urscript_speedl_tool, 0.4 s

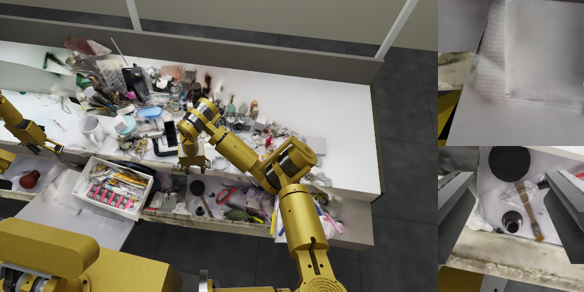R -90 1051 500, -2 99 15, 100 0 9, 45. L -633 1032 555, 0 100 1, 97 0 -22, 91. Camera 1099, 0 87 50, 100 0 0

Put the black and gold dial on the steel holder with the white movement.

speedl(in_tool([0.011, -0.004, 0.002, 0.02, 0.02, -0.05]), a=5) # right
rq_move(128) # right
speedl(in_tool([0.000, 0.000, 0.000, 0.00, 0.00, 0.00]), a=5) # left
rq_move(0) # left
